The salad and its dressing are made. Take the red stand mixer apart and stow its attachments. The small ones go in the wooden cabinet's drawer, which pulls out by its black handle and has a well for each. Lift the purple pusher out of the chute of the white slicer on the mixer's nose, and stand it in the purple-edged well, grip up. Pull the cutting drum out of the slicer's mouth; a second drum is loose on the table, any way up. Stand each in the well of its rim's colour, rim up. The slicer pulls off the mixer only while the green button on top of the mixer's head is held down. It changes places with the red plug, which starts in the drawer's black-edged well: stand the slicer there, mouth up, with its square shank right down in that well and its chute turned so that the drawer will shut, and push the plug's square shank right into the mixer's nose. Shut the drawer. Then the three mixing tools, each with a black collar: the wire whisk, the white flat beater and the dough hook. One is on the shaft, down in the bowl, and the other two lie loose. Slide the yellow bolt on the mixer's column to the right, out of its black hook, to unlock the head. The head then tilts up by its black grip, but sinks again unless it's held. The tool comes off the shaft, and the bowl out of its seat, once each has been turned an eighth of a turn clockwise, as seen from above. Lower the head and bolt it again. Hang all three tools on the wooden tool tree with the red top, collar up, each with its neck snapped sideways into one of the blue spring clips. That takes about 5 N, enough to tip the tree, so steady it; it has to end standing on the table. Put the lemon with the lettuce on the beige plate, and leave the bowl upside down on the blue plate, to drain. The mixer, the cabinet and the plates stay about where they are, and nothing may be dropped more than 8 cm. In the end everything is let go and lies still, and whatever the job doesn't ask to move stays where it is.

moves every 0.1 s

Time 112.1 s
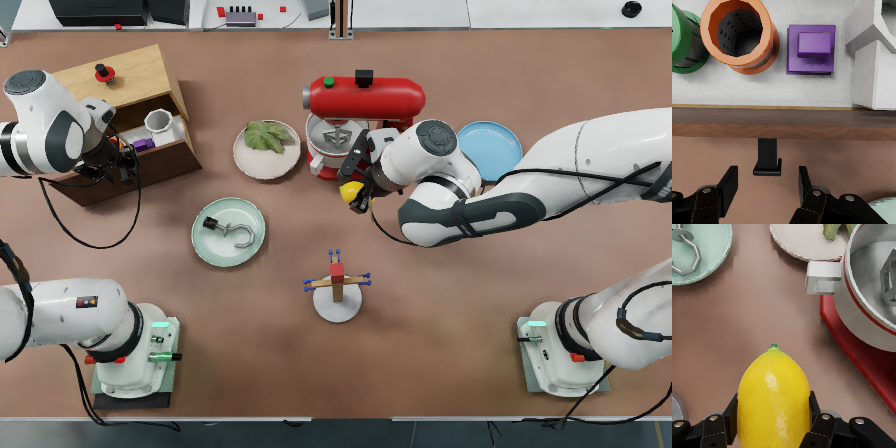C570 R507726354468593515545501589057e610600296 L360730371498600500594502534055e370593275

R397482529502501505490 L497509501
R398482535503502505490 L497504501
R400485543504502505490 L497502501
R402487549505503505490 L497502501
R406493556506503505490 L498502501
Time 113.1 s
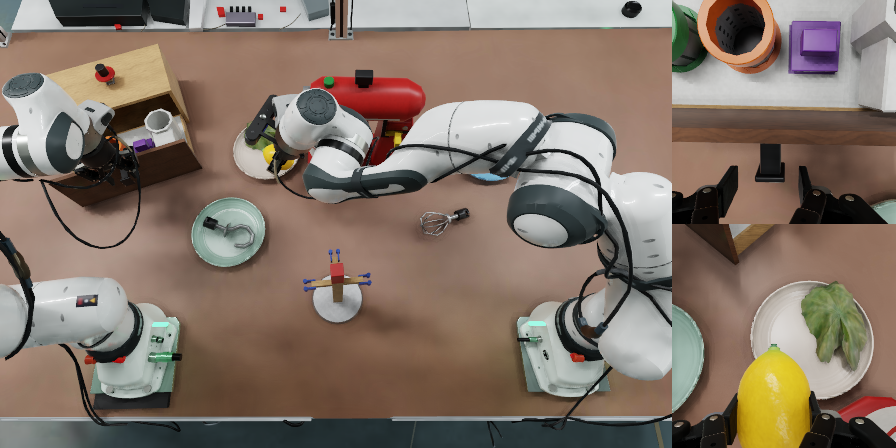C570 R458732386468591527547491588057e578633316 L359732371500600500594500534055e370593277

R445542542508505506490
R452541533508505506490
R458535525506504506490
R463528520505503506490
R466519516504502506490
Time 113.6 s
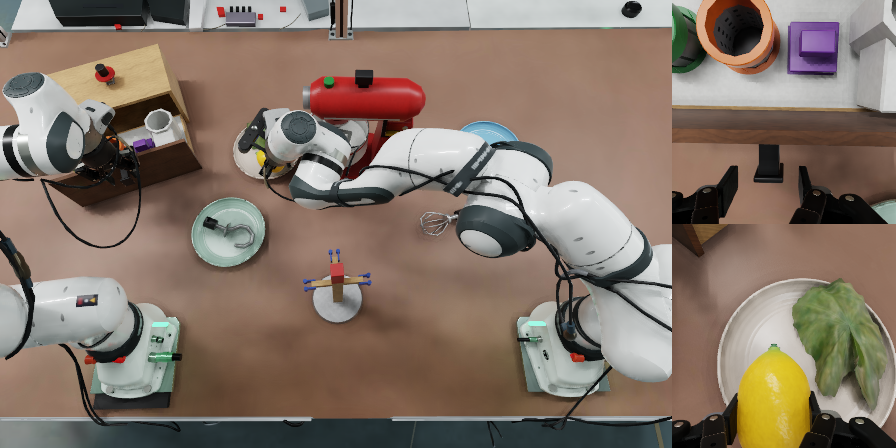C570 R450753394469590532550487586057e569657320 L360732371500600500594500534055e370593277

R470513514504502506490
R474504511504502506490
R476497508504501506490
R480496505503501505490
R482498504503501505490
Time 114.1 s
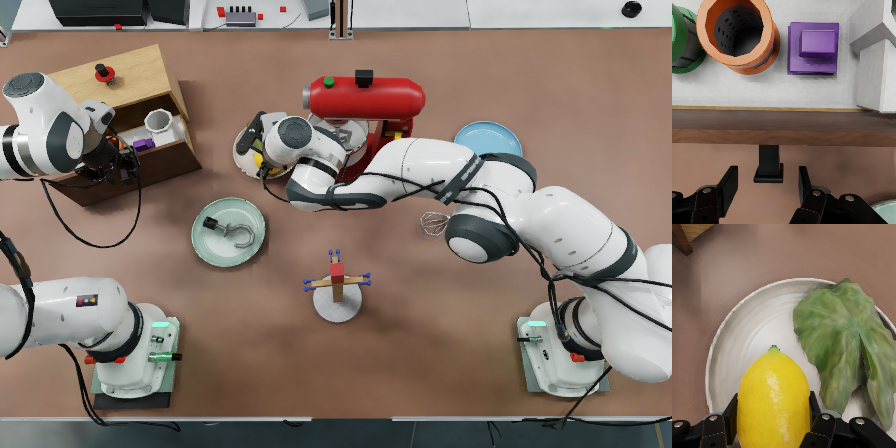C570 R447757397469589533551486585057e567666320 L360732371500600500594500534055e370593277

R483498503503501505490
R484498503503501505490
R484498503502501505490
R484498503502501505490
R484498503502501505490
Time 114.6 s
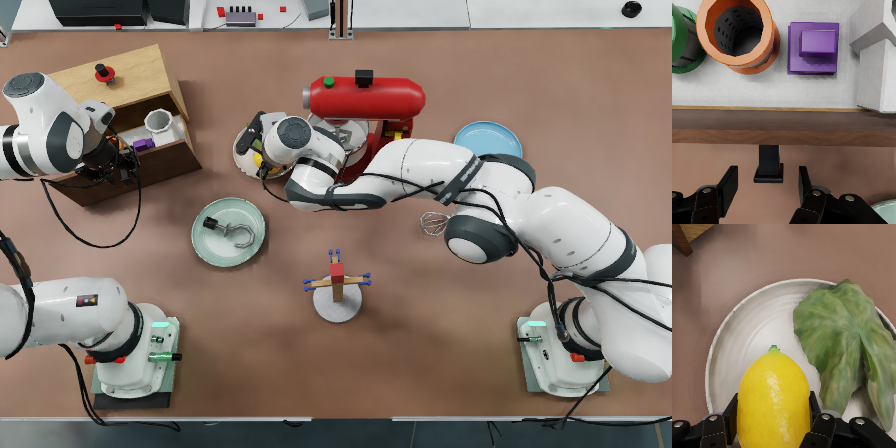C570 R447757397469589533551486585057e567667320 L360732371500600500594500534055e370593277

R484498503502501505490
R484498502502501505490
R485498502502501505490
R486498501502501505490
R487498501502501505490
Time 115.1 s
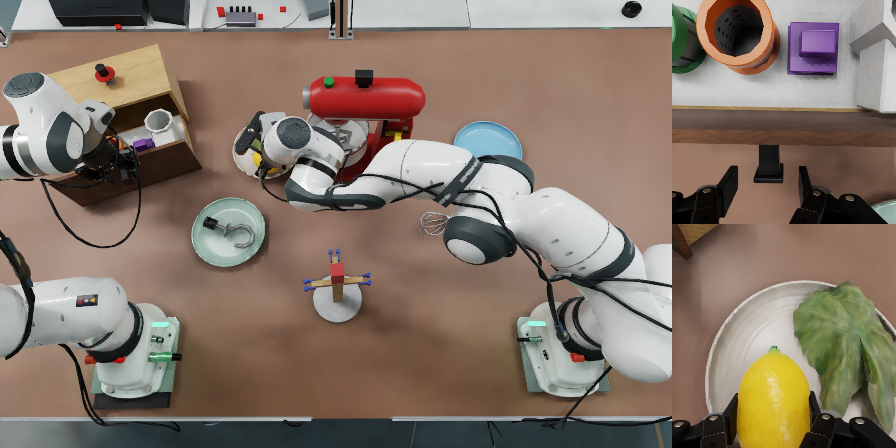C570 R446757397468589534551486585057e567668320 L360732371500600500594500534055e370593278

R487498501502501504490
R494498500501500502490 L495500514
R501498499500500500490 L490500527
R501498499500500500517 L484500541
R501498499500500500517 L481502548
R501498499500500500517 L479504552
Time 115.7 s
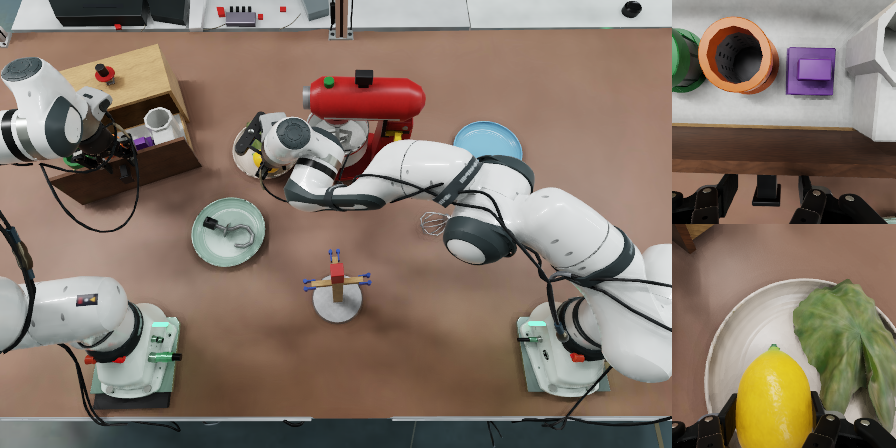C570 R447759397469589533551486585068e567668320 L357731381500600500594500535055e369594285

R500497500500500500512 L476504557
R496491501 L475504560
R494488501 L474503561
R497473497 L475503559
R501457493 L475502558
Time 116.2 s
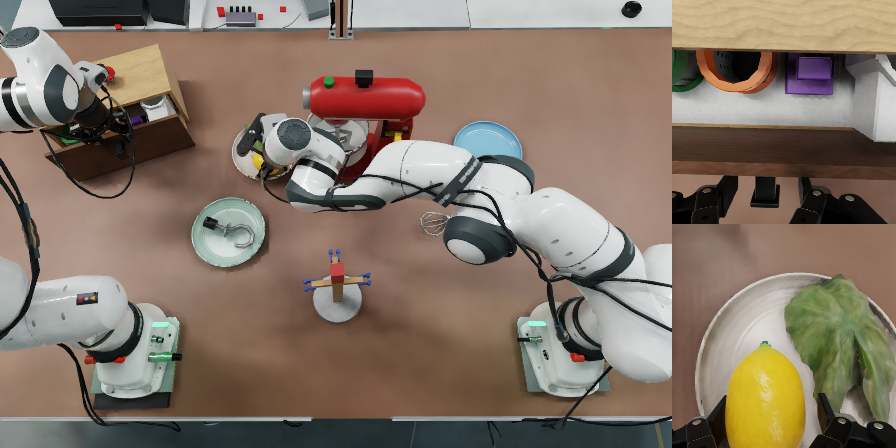C570 R447758397469589534550485585074e567666320 L350731399500600499594500535055e366597302

R508443487500501502500 L478502550
R516436481499502501500 L481501543
R524434474496509501500 L484501535
R530436468493516501500 L486500529
R542441460491523502500 L486499526
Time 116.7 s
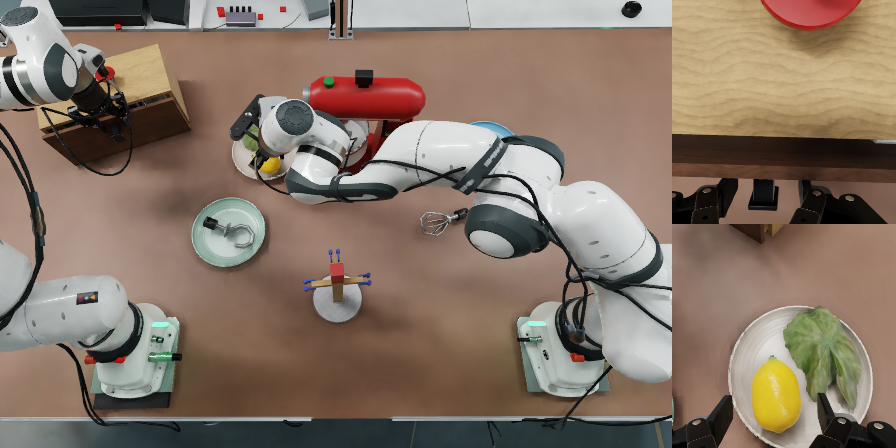C570 R449735393468588534558490581074e571646316 L346732412500600499594500535055e364602313

R552446453490529502500 L487498525
R567453452491530501500 L487498525
R578457453492530500500 L486498525
R587461459493528500462 L488498520
R592463465494526500462 L490498515
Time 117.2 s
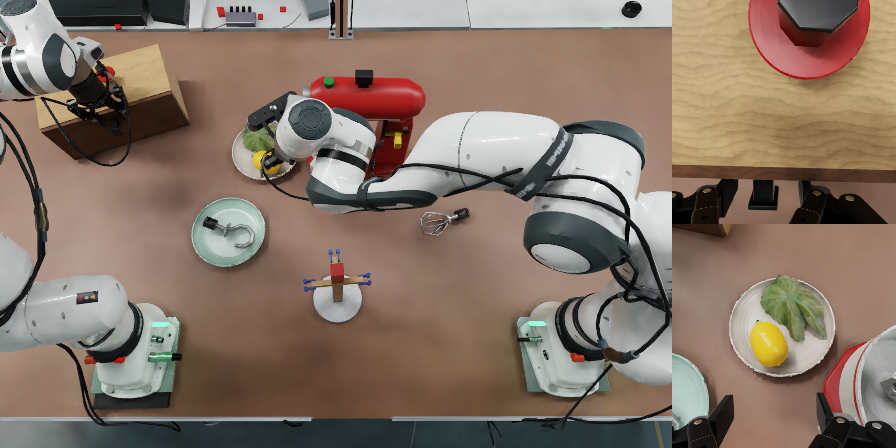C570 R467718379477590536582498557063e582620304 L344733416501600497594501535055e363604317

R595465473495524500463 L490498515503501502500
R596466478496522500482 L490498515504501502500
R595467483497521500500 L490498515504501502500
R594467486498520500500 L490498515504501502500
R592468490499520500500 L490498515504501502500
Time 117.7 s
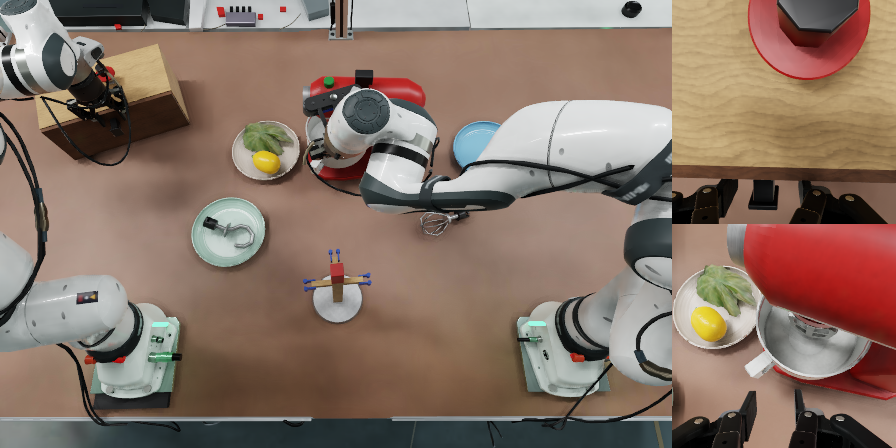C570 R499707375488592538595500532036e602603294 L344733416501600497594501535055e363604317

R590469493500520500500 L490498515504501502500
R584472497500519501500 L490498515504501502500
R578475500501519501500 L490498515504501502500
R566482503502519501500 L490498515504501502500
R555489505502519501500 L490498515504501502500
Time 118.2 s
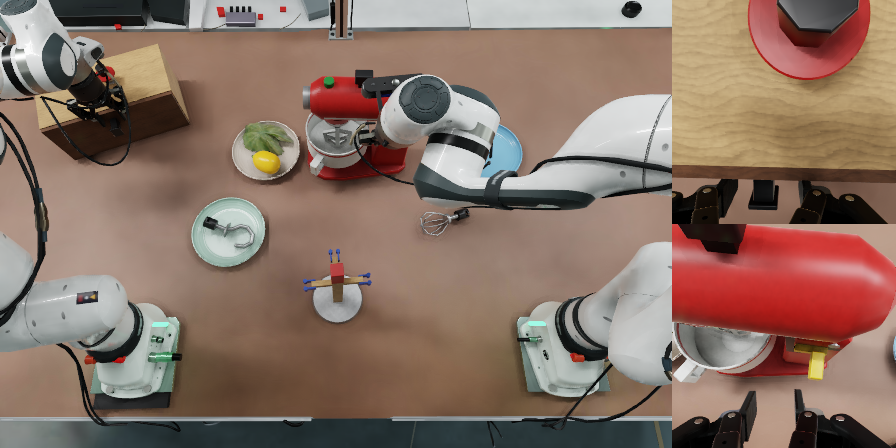C570 R527699377498591541600499508036e619596286 L344733416501600497594501535055e363604317

R538502507502515501500 L490498515504501502500
R526512509501512501500 L490498515504501502500
R515519511501507501500 L490498515504501502500
R507522512501504501500 L490498515504501502500
R500516511 L490498515504501502500
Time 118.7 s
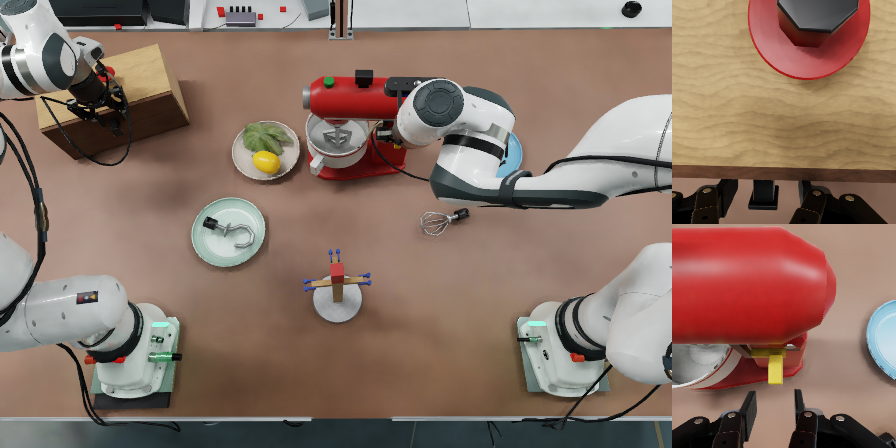C570 R536703379503591541600498497036e622595286 L344733416501600497594501535055e363604317

R497511508 L490498515504501502500
R495505507 L490498515504501502500
R495502506 L490498515504501502500
R495500506 L490498515504501502500
R495500506 L490498515504501502500
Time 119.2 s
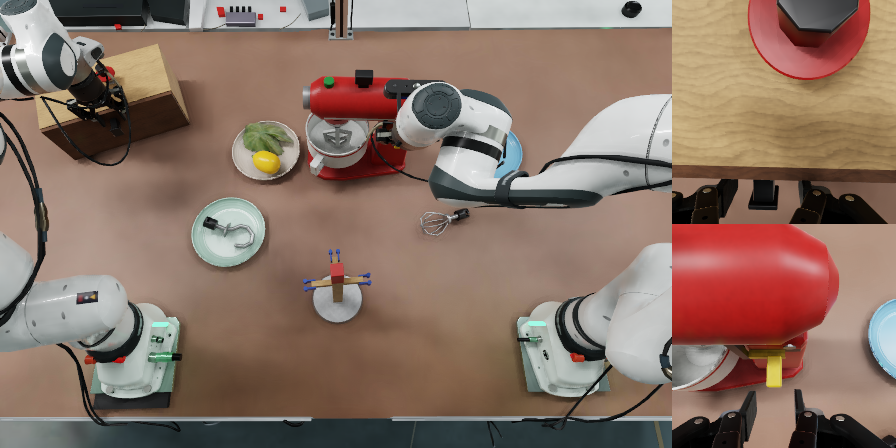C570 R536705380503591542600499497036e621595287 L344733416501600497594501534055e363604317

R496500505 L490498515504501502500
R497501504 L490498515504501502500
R498500503 L490498515504501502500
R498500502 L490498515504501502500
R498499502 L490498515504501502500
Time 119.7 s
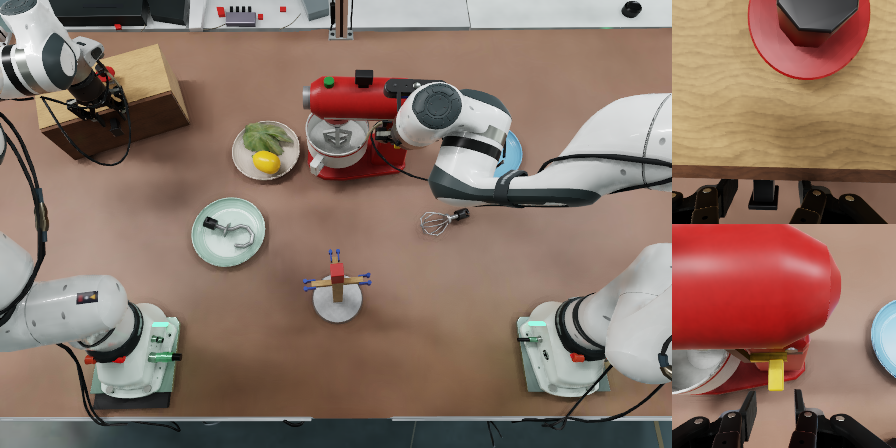C570 R536705381502591542600500496036e620596287 L344733416501600497594501534055e363604317

R498498501 L490498515504501502500
R498499501 L490498515504501502500
L490498515504501502500
L490498515504501502500
L490498515504501502500
L490498515504501502500
L490498515504500502500
L490498515504500502500
L490498515504500502500
R502509504 L494496505504501502500
R503518508 L497495495504501502500
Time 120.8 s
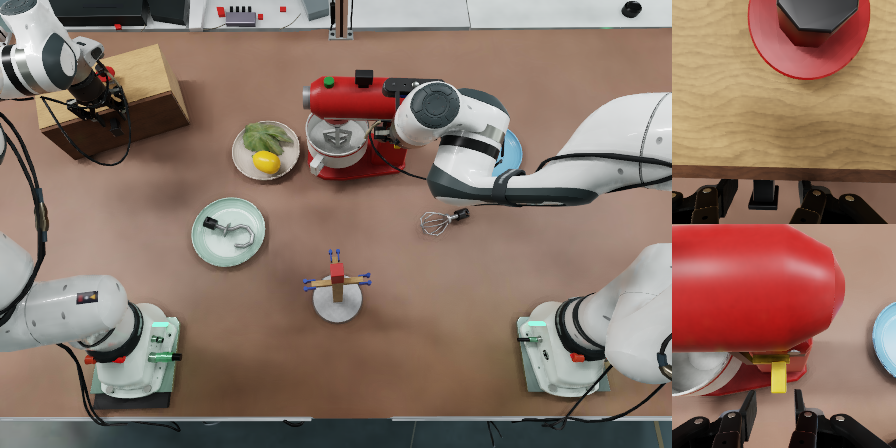C570 R536706382502591542600499496036e619596288 L344733416501600497594501534055e363604316

R502524511 L499485491504501502500
R500528513 L500476487504501501500
R499524511 L500458488503501501500
R498519509 L500444488503501501500
R498513508 L499440497
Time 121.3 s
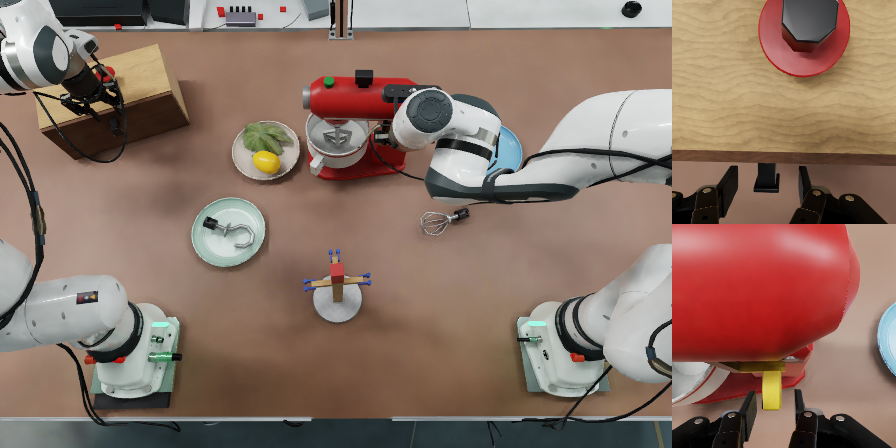C570 R536715385503591542600498496036e615598292 L344724416500600499594500535055e364602313

R498509507 L498443506501500501500
R503505505 L495447528
R509502504 L493451546
R513500502 L492453558
R517499500 L492457564
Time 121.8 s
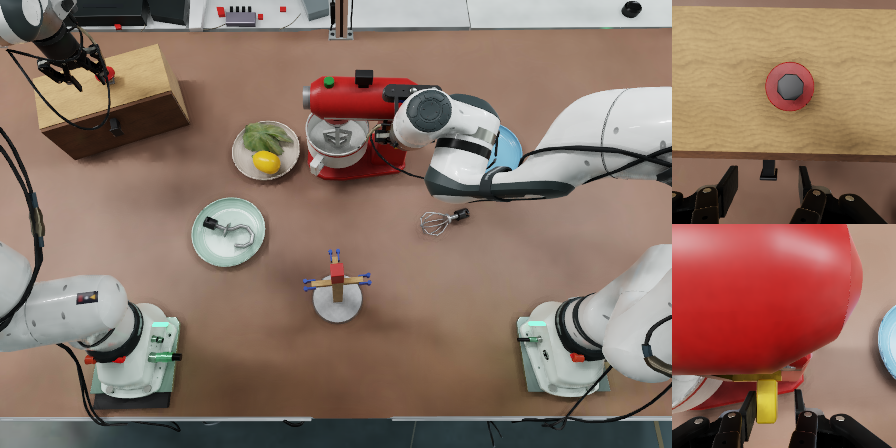C570 R538716387504591542600498495036e614598293 L343704426500600500594500534055e364602312

R519500497 L493465560
R521499495 L495470555
R525499493 L496489542
R528498492 L497504531501500501500
R526496491 L499517519
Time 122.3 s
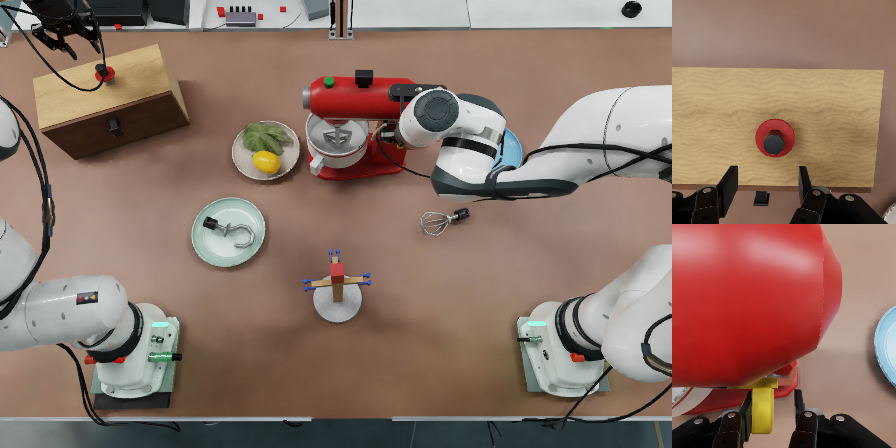C570 R541718388503590543600499495036e615598293 L341698441500600499594500534055e362609324

R522495491 L500523510
R518495491 L500515507
R515495491 L500506505
R514495491 L500499504
R514495491 L500495503
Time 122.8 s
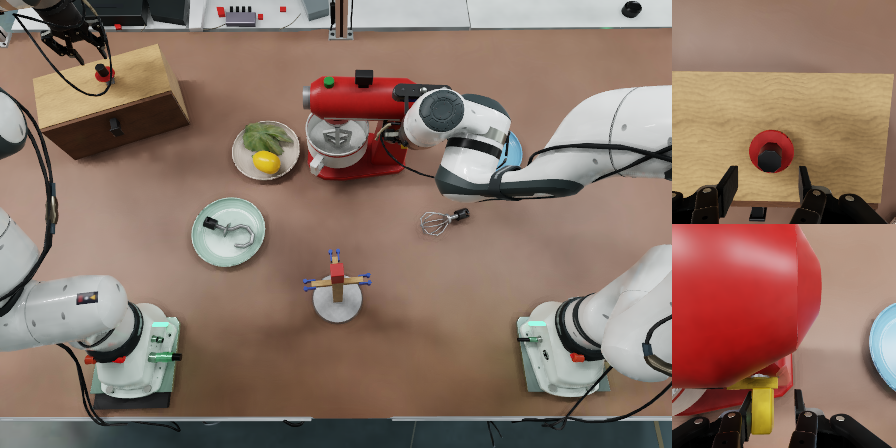C570 R543718388503590543600499495036e616598293 L341704443500600499594500534055e362611328

R513495491 L500495501
R512496492 L500495499
R513496493 L499496498
R513497493 L499497497
R513498494 L499498496
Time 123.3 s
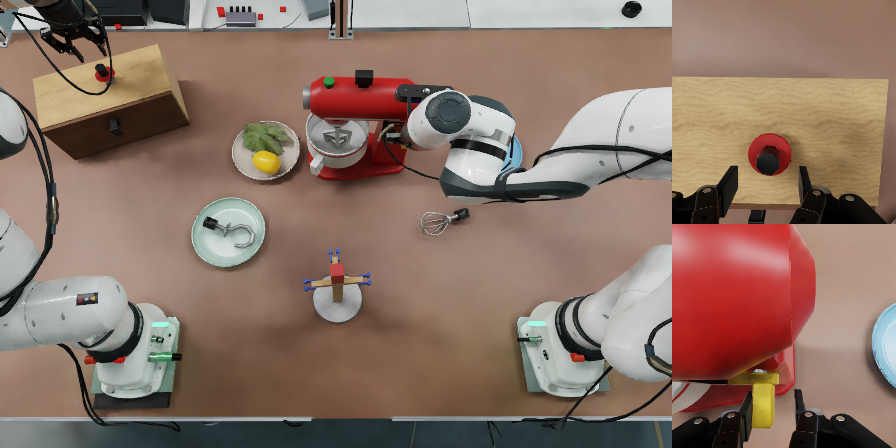C570 R543717387501590543600501496036e617597292 L341703444499600501594501534055e362611327

R513498495 L500500496
R513499496 L500501496
R513499496 L501502497
R513499496 L501501498
R513499497
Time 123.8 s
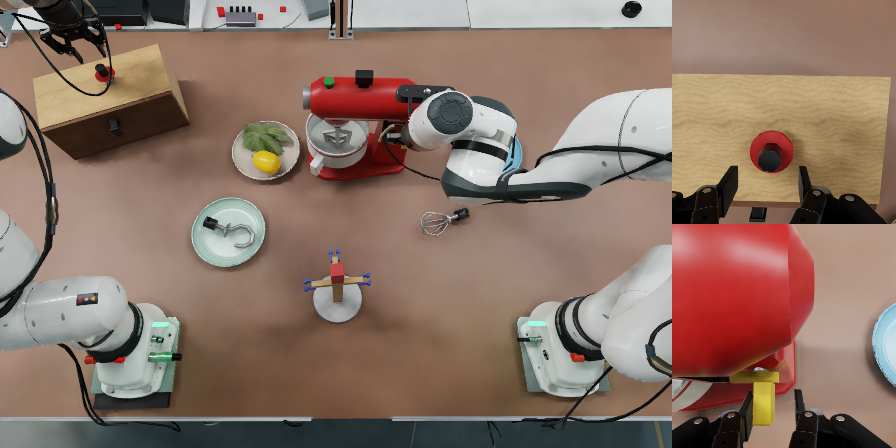C570 R543717387500590543600502496036e618597291 L341703443499600500594501534055e362611327

R513499497
R513499496
R513499496
R513499497
R513499497
R503497496 L499511501
R493494495 L498521501500501499500
R492481488 L498528501
R491468483 L497532502
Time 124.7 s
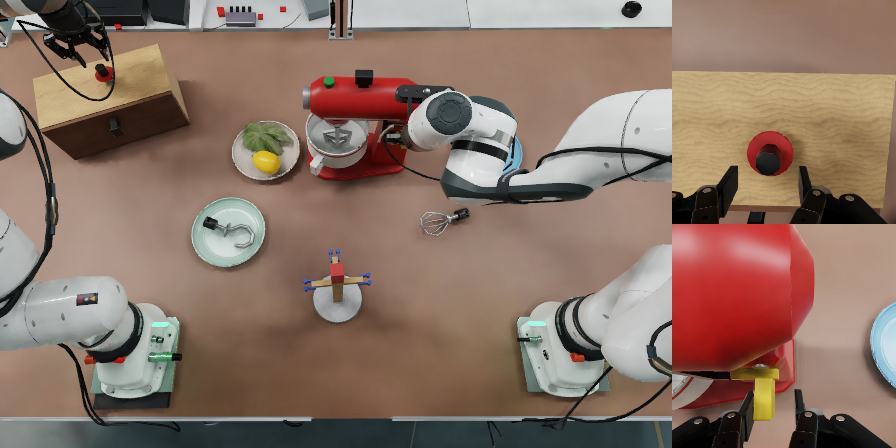C570 R543715386501590543600500496036e619596290 L341707443499600501594500534055e362611327

R489453479498501498500 L496529503
R487444477496501499500 L496525505
R476440485492501500500 L496519505
R465441494488501501500 L497516506
R451441509488500501500 L497511506
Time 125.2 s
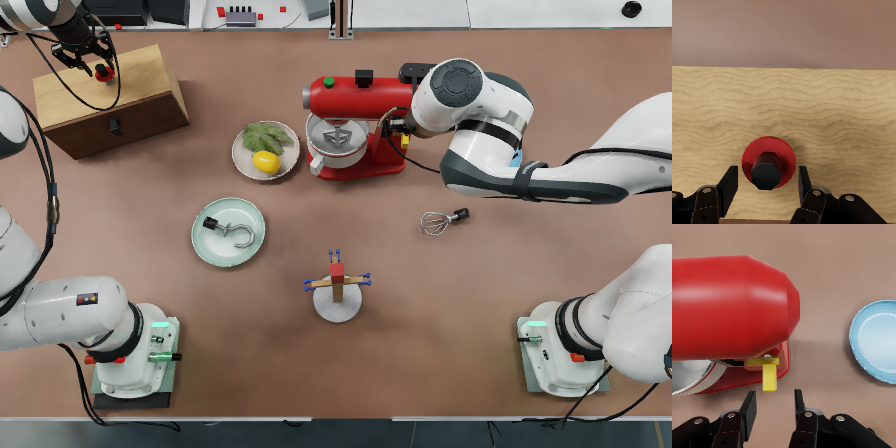C570 R542694381505592538600498493036e626594284 L341714442500600500594500535055e362612328

R440442521488499501500 L497509506
R432444529489499501500 L497507506
R426449534490499500500 L497506506
R427457535492498500536 L497506506
R429463534492498501536 L497506506
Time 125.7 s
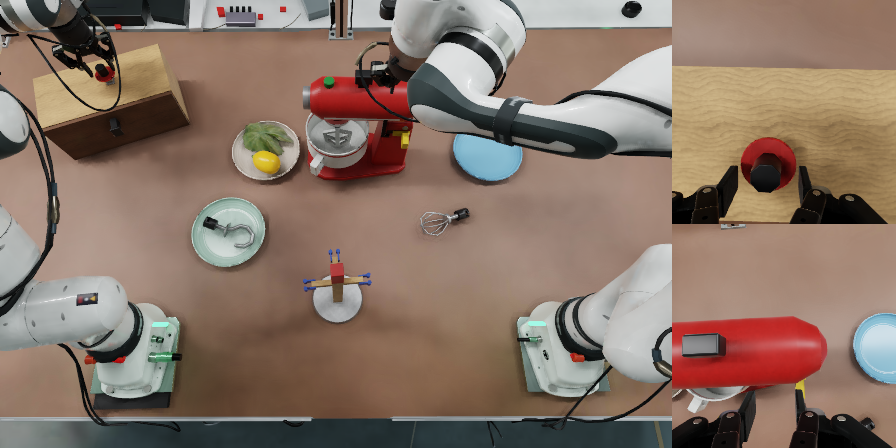C570 R530669390505595531600497492044e618597289 L341714442500600500594500535055e362612328

R435472530493497502534 L497505505499502500460
R442478528494497503520 L497504505499502500460
R451497524495496503507 L497501505500502500460
R458515520495496503500 L498499505500501500462
R464530514495497503500 L499499503500500500475
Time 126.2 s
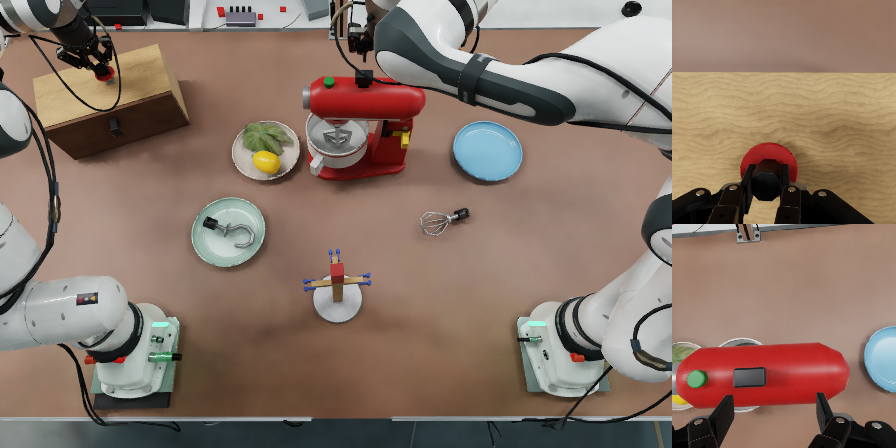C570 R522661400505595529600497493072e607602298 L340716444500600500594500533025e362613330

R467537510495497503500 L500499501499500500476
R468529506496497503500 L501499500499500500476
R469521503497497504500
R470514500497497504500 L501499498
R471511499497497504500 L501499498
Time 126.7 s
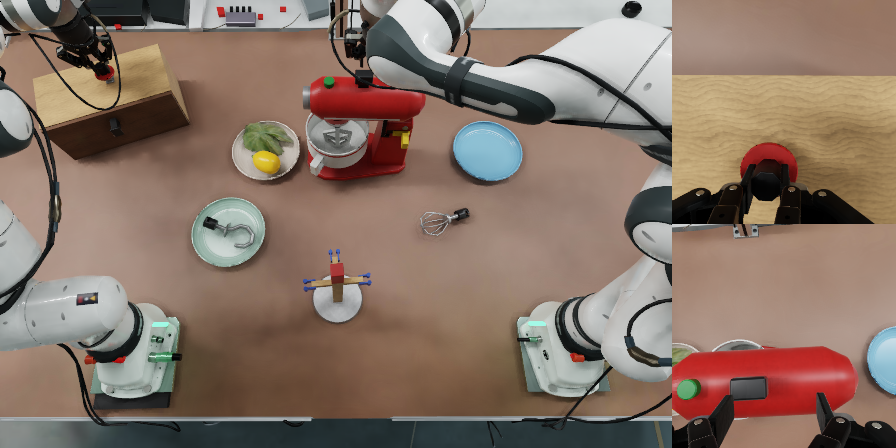C570 R521666402506596528600496492072e604603300 L340716444500600500594500533025e362614330

R471511499497497504500 L501499498
R471511499497497504500 L501499498
R475510501497497503500
R481507504498498502500
R489504505
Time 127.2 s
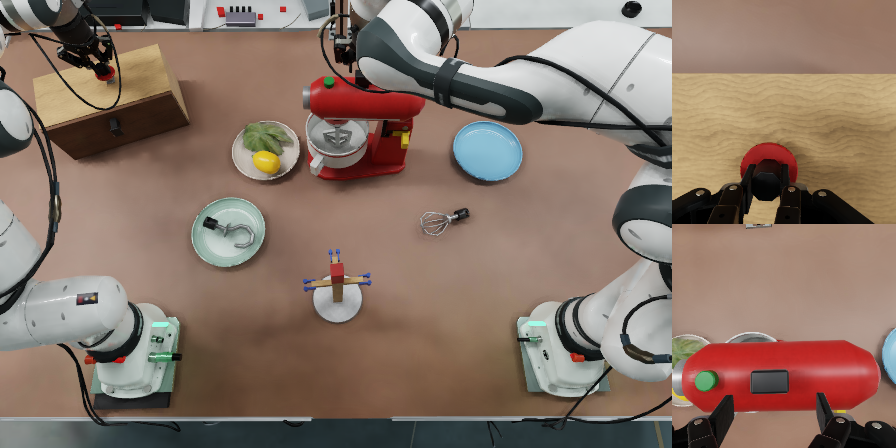C570 R515669401502597526600499495072e602605302 L340716444500600500594500533025e362614330

R495500504
R499498501
R501497498
R502497497
R503499496
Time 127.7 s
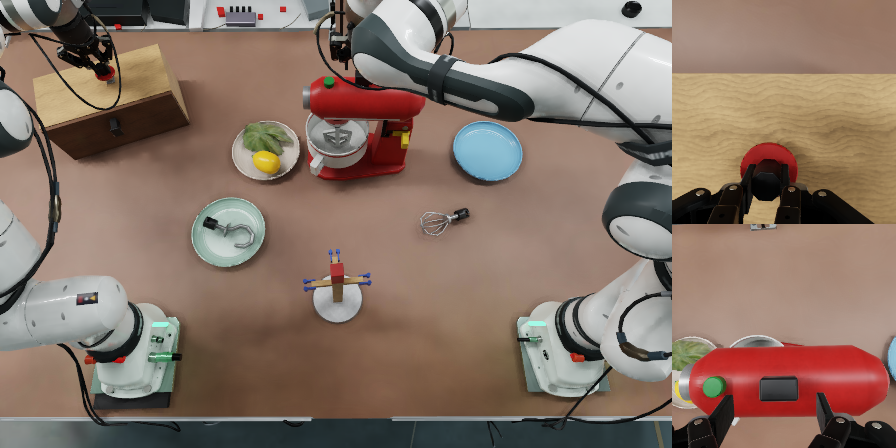C570 R513669403501597526600500495072e601606303 L340716444500600500594500533025e362614330

R503500496
R504500496
R504500497
R504500497
R504500497
R504500497
R503499497
R503499497
R502500498
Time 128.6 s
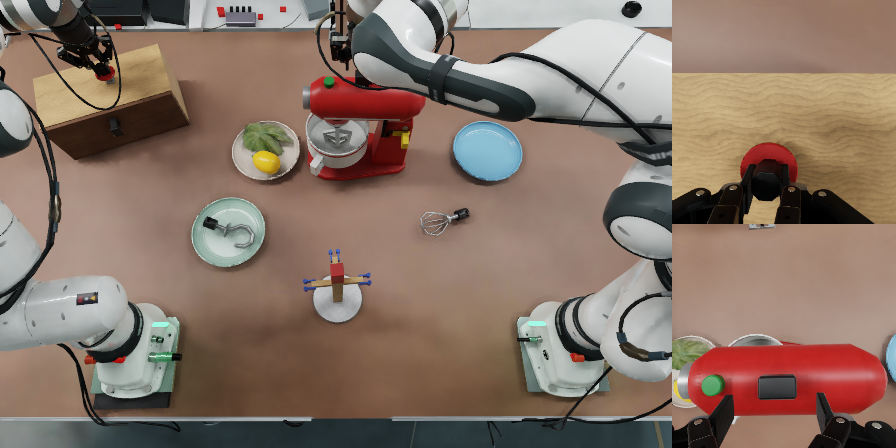C570 R513669402502597526600500495072e601606303 L340716444500600500594500533025e362614330

R502500498
R501501498
hold
hold
hold
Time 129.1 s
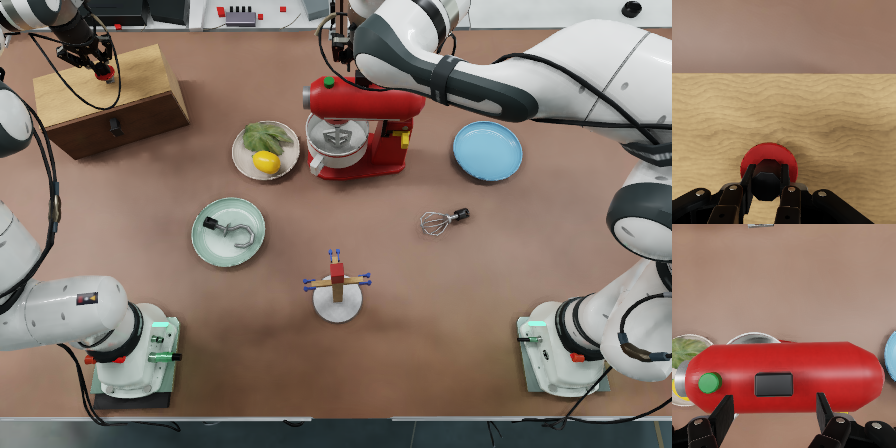C570 R514669402502597525600499495072e601606303 L340715444500600500594500533025e362614330

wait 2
L501488499
L503476498500499499490
L515468494499495493490
L526465490497491488490
L548469484493486480490
L565475480490483474490
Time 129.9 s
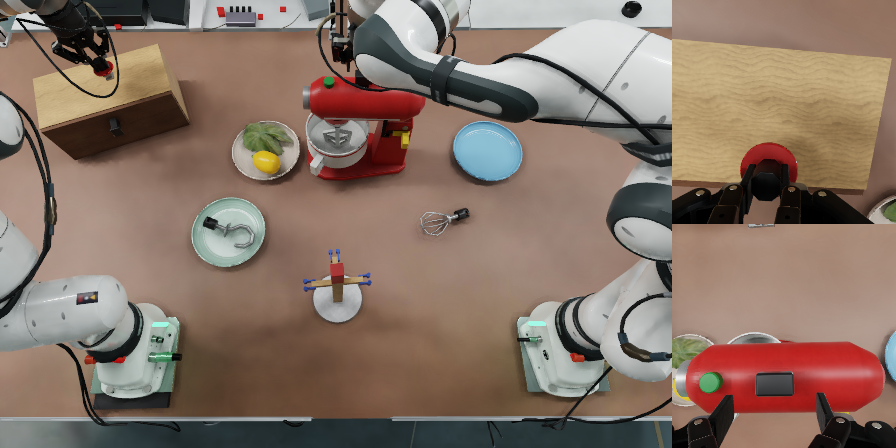C570 R514669402502597525600499495072e601606303 L348705438510599494590493542025e362610326

L576482478487482470490
L582486478485482469490
L583489478484482469490
L583490479483482469490
L583492479483482468490
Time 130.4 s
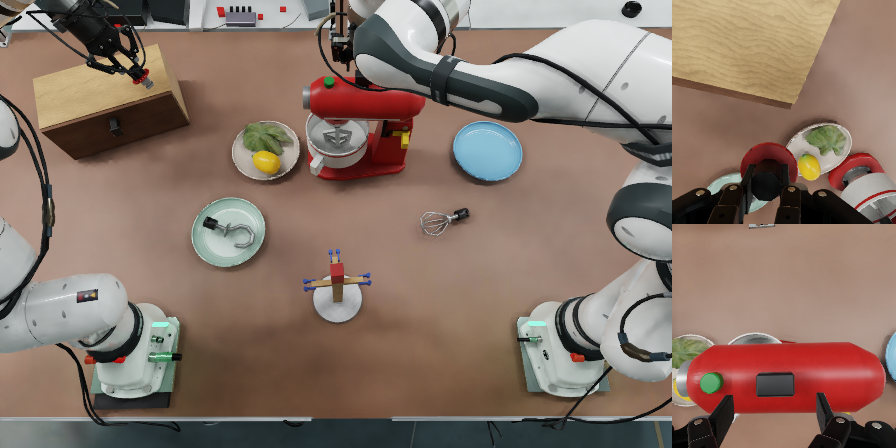C570 R513669402502597526600500496072e601606303 L378699426547586480572476565025e362609325

L583495479482482468490
L582497479481481468490
L582497480481481469490
L581497481480481469490
L580496482480480469490
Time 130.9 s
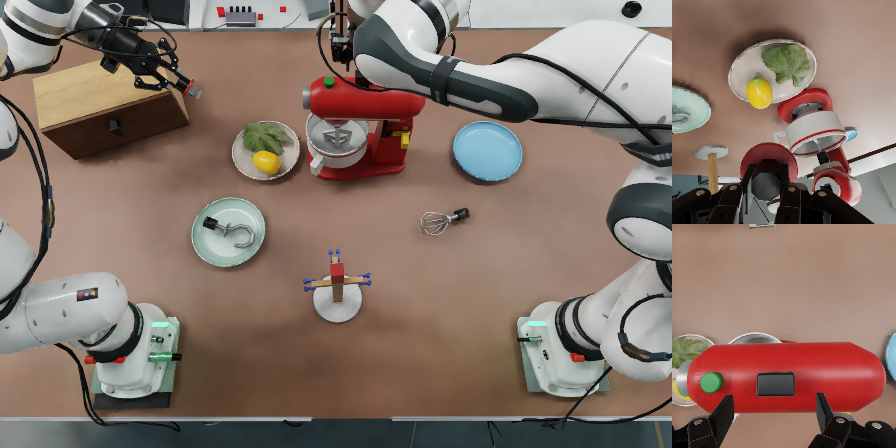C570 R513669402502597526600500496072e601606302 L409698415578556474547475585025e362609325

L578495484480480469490
L576496486480479470490
L573497490480479471490
L571500494480478473490
L564502499481480476490
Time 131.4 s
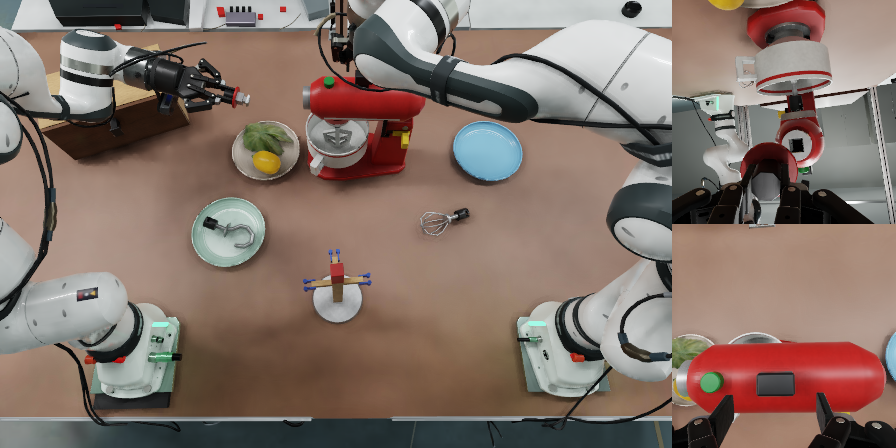C570 R513669402502597526600500496072e601606302 L439695406597517482521488597025e364609325

L558504504482481479490
L548505509487485485490
L541506513492488490490
L532505515496491495490
L527504517498492497490
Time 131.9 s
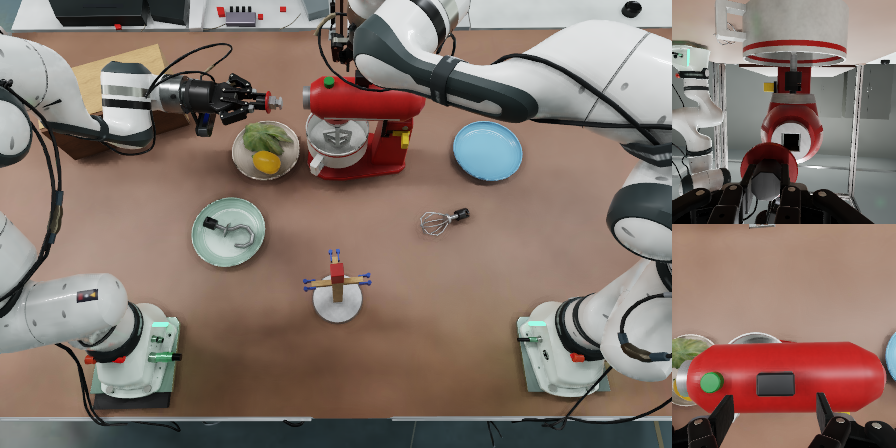C570 R513669402502597526600500496072e601606302 L457695403599500490510500599025e367611327

L523504517500493498490
L521505517500493498490
L518506517500494499490
L515507518500494499490
L513507518500494498490
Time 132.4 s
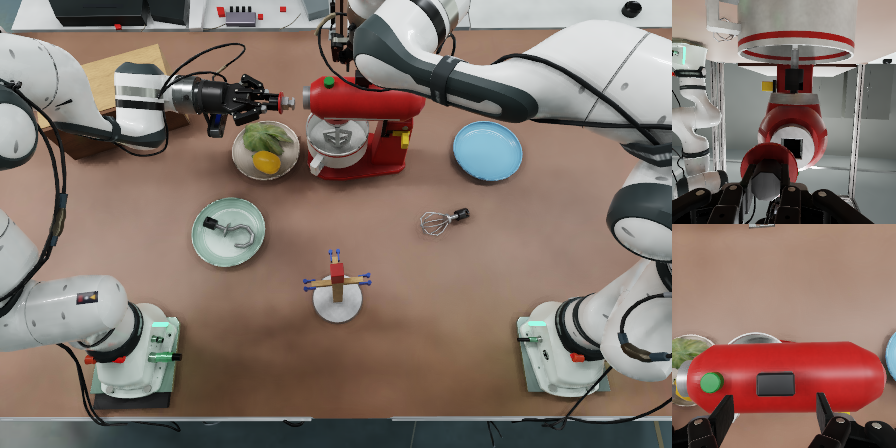C570 R513669402502597526600500495072e601606302 L463695402600500490510500600025e369610327

L512506520500493498490
L512506520500493498490
L512506520500494498490
L509506520501494499490
L506506521501494499490
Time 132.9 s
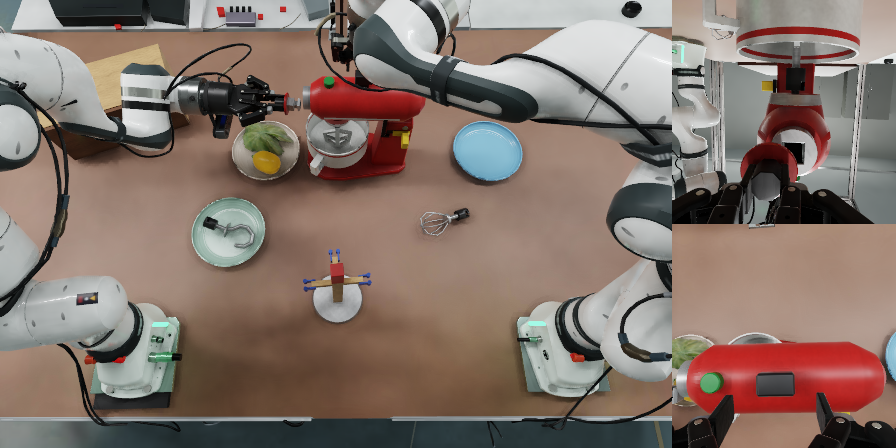C570 R513669402502597526600500495072e601606302 L467695401600500490510501600025e370611328

L504506522501493498490
L503505522501493498490
L503505522501494498490
L503506521501494498490
L503505517501495498490
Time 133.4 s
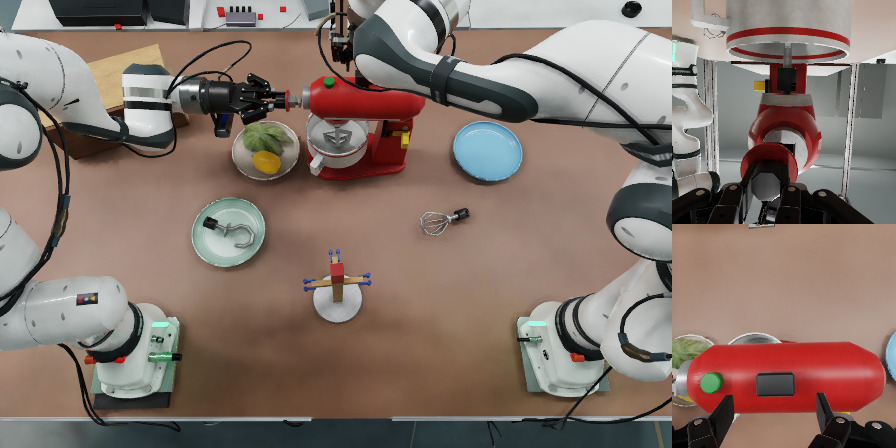C570 R513669402502597526600500495072e601606302 L467696404600499494506501600025e370611328

L502505512501497499490
L501503507
L499501504
L499499502
L499498500
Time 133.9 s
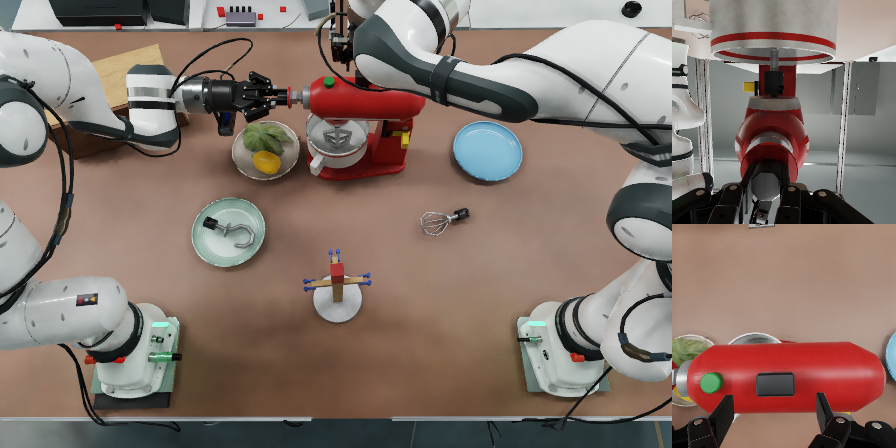C570 R513669402502597526600500495072e601606302 L468697407600499496504500600025e371613330

L499498498
L499499497
L499499497
L499498497
L499498497
L499498497
L499498497
L499498497
L499498497
L499498497
L499499497
L499499497
L499500497
L499500498
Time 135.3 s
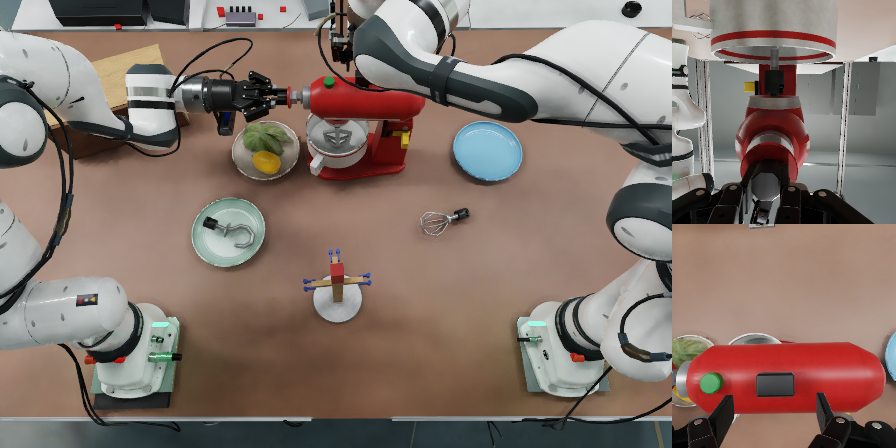C570 R513669402502597526600499495072e601606302 L468697407600499496504499600025e371612330

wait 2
L500498499
L500496498499500501490
L500496498
L500497499
hold
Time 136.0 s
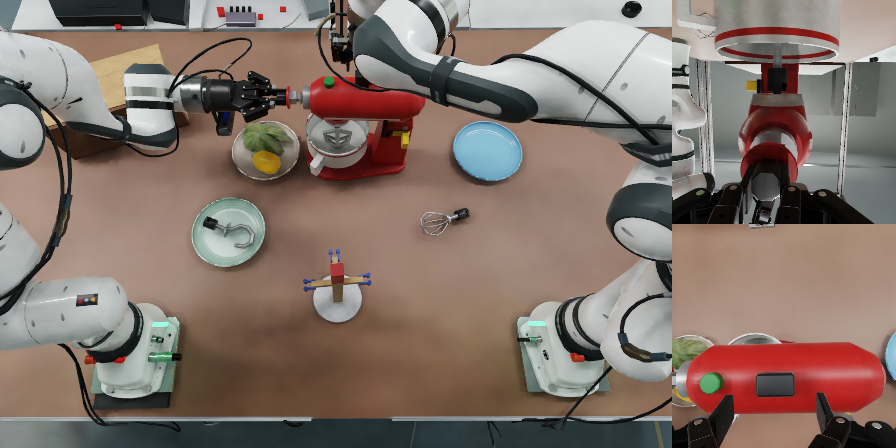C570 R513669402502597526600499495072e601606303 L468695406600499496504500600025e371612329

hold
hold
hold
hold
hold
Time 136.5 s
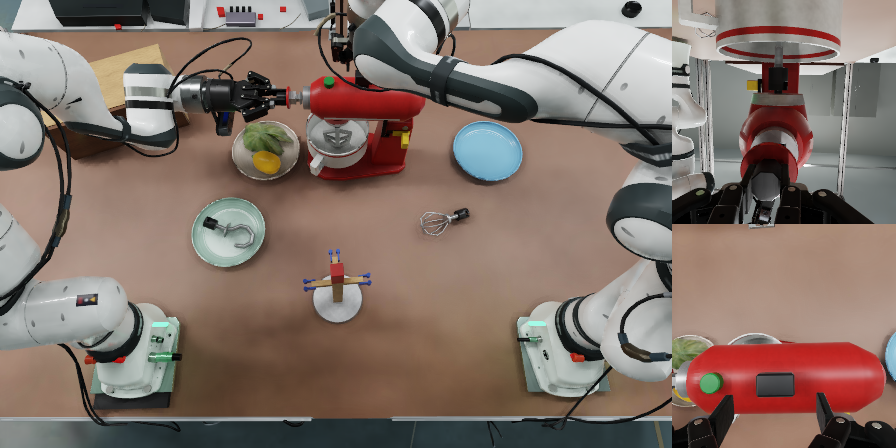C570 R513669402502597526600499495072e601606303 L468695406600499496504500600025e371611328

hold
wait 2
L502501501
L505501501
L508502501
L510502502
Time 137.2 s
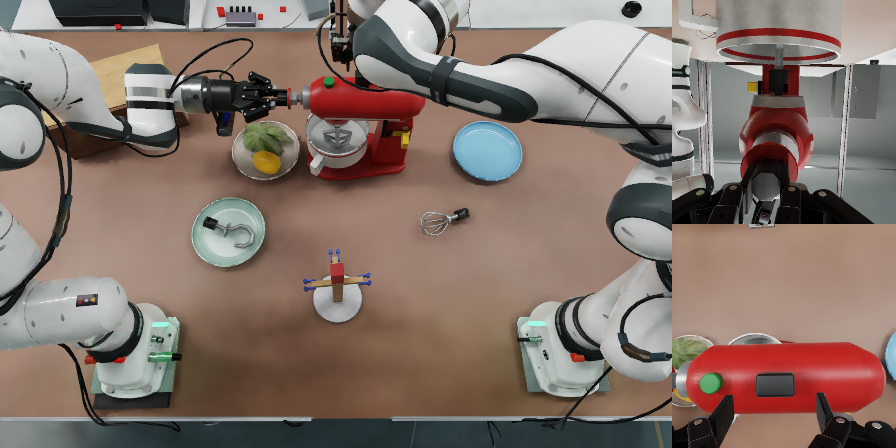C570 R513669402502597526600499495072e601606303 L468696406600500496504501600025e371611328

L510501503
L511501504
L513501504
L514501503
L516502503
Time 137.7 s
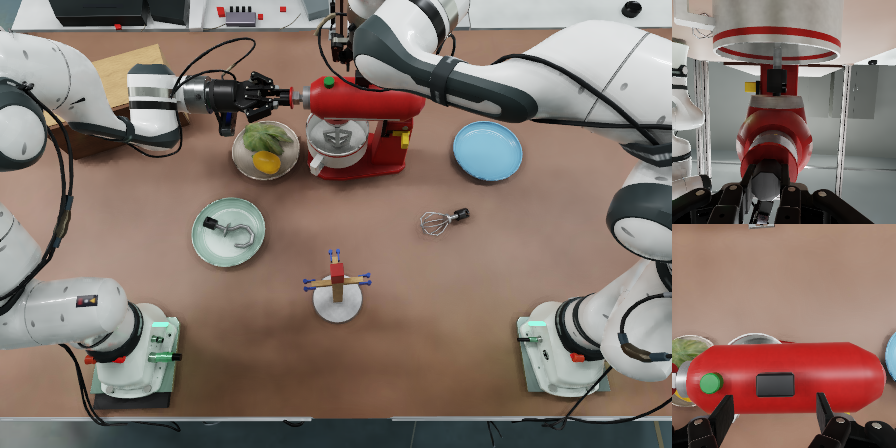C570 R513669402502597526600499495072e601606303 L470696406600500497503501600025e372611328

L518503502
L519503502
L519503502
L517503502
L515503502
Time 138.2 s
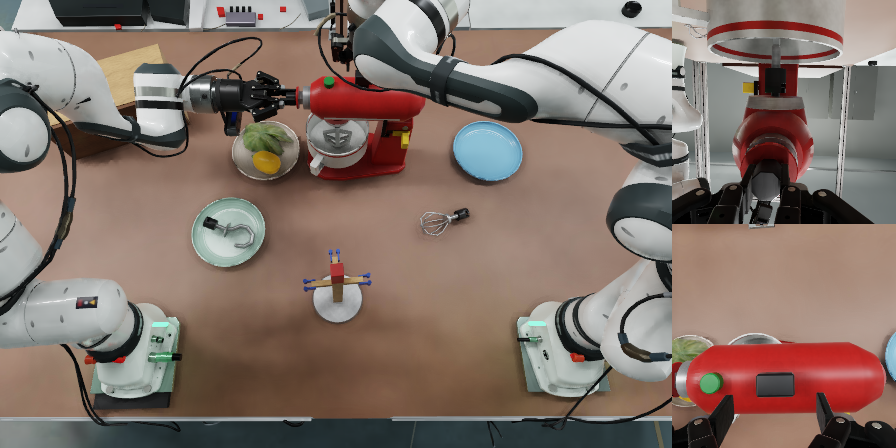C570 R513669402502597526600499495072e601606303 L474696406600501497503501600025e373611328

L516503501
L517502501
L518502501
L520502501
L522502500
